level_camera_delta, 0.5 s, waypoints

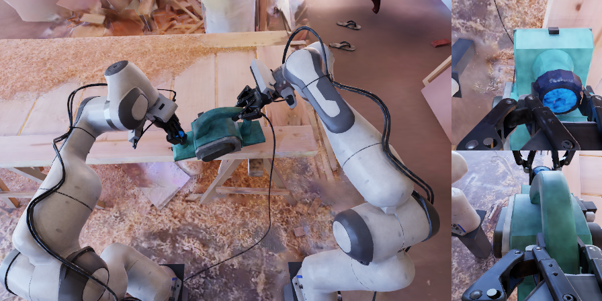R 17 681 586, -78 61 -17, -19 3 98, 33. L -174 755 544, 34 94 3, -18 3 98, 45. Camera 1685, -2 84 54, 100 2 0

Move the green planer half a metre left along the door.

R300513514503512499467 L291504536504511499459
